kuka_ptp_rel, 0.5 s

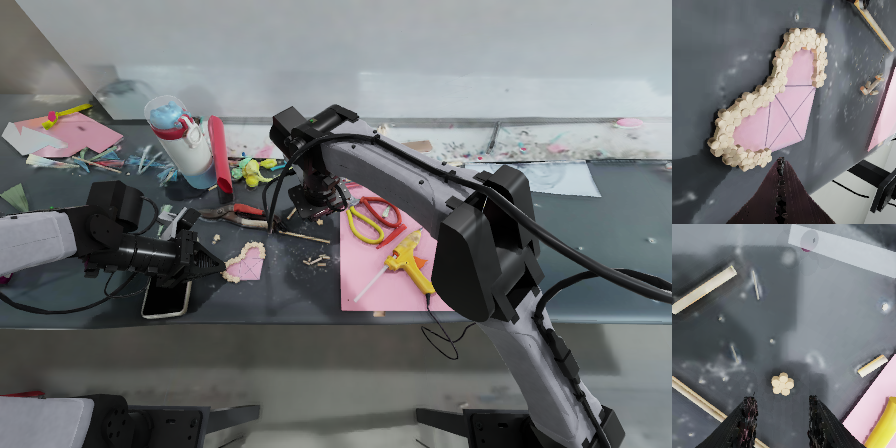R joints 43 144 131 -68 2 13, 389 39 39, 13 8 -99, 49 -87 -1, 27. L joints 7 93 43 -35 43 -8, 267 223 43, 14 -68 -72, 15 -70 70, 0. Camera 57 -4 562, 51 1 -86, 1 -100 -1

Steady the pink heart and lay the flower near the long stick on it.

R: PTP_REL {A1 -0.11, A2 3.50, A3 1.68, A4 -0.33, A5 -0.38, A6 -0.04}
R: GRIP(25.8)
